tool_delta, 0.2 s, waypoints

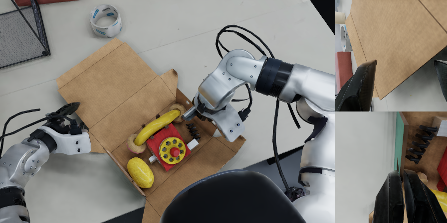R 81 609 226, -6 100 6, -75 0 -67, 2. L -212 622 229, 38 53 76, 0 82 -58, 53. Camera 674, 0 93 36, 100 0 0

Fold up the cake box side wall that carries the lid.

R500500500500500500498 L502499520499499501501
